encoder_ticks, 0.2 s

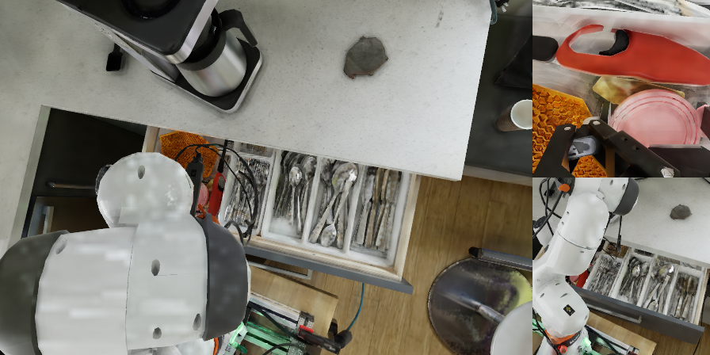R joints -18 38 44 -148 -82 139 -1, 275 172 -151, 2 -27 -96, -98 -18 3, 84. Camera 384 -153 753, 1 18 -98, 33 -93 -16
1839,2478,2547,364,1120,3628,2037,84

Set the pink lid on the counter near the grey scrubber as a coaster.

1850,2472,2558,366,1146,3595,2033,72
